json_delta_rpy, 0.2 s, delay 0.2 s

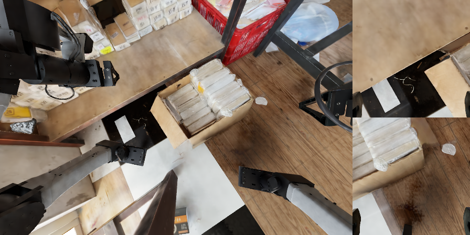R 231 -287 497, 43 13 -89, 27 -96 -1, 98. L 253 339 468, 50 13 -86, 19 -98 -3, 98. Camera 68 25 777, 25 13 -96, 17 -98 -9

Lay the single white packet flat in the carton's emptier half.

{"right": {"position": {"x": -11.7, "y": 20.6, "z": -7.8}, "rotation": {"roll": -0.1, "pitch": 0.1, "yaw": 4.0}}, "left": {"position": {"x": -1.7, "y": 21.1, "z": -12.0}, "rotation": {"roll": 0.5, "pitch": -2.1, "yaw": 3.0}}}
